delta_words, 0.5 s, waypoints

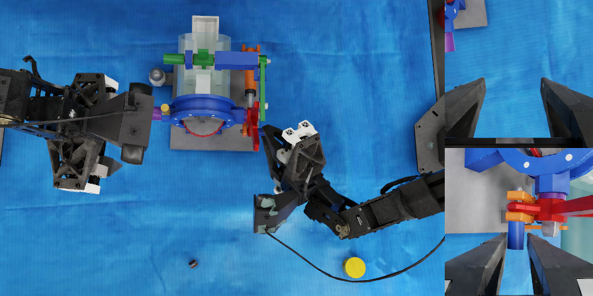R 94 722 177, -52 44 73, -2 -86 51, 12. L -133 617 131, 33 94 -5, -11 -2 -99, 39. Camera 809, 2 98 21, 100 -2 0

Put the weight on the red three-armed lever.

R left 3 up 2 tipaway 0 open 15 L right 0
